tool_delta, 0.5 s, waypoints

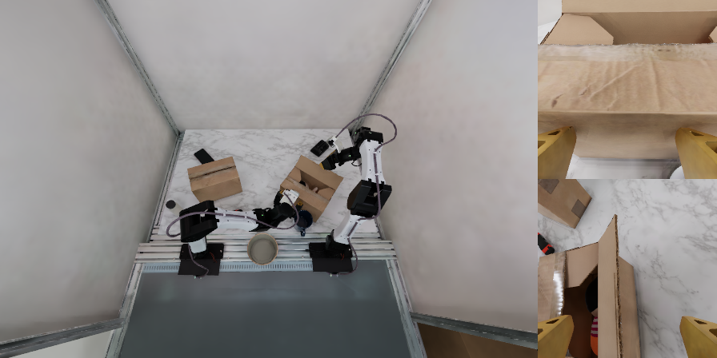R 273 755 522, -67 72 18, 59 37 72, 79. L 119 845 373, 53 40 75, 81 1 -58, 72. Camera 984, 1 87 49, 100 -1 0

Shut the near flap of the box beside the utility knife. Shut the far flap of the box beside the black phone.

R500499500500500500498 L517503514497502499499
